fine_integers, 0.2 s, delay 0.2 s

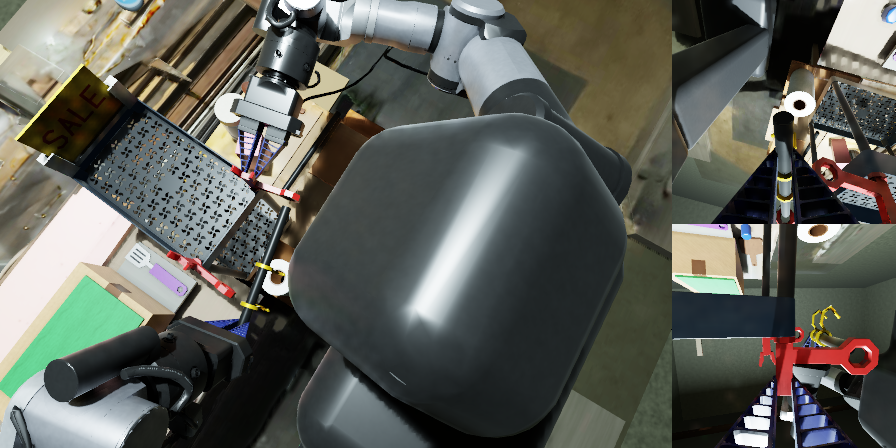R 336 -75 329, -18 94 -30, -98 -18 3, 16. L 219 139 315, -11 -28 -95, 96 21 -17, 15. Camera 113 25 950, 10 -16 -98, -86 -51 0
33634,-7469,32927,-15721,13439,11802,1579,21888,13874,31502,18657,23752,-4443,1457

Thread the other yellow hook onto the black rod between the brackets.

33626,-7433,32926,-15750,13424,11825,0,21979,13474,31488,18633,23701,-4535,0
